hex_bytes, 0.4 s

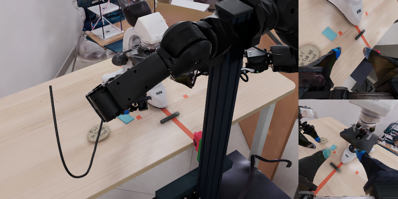R 85 754 1045, -89 33 32, 28 -16 95, 71. L -39 843 940, 38 76 53, 92 -38 -12, 62. Camera 953, 0 65 76, 100 0 0

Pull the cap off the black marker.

6E477E7BB9D96BB6E14B688AAB98416507577397C3
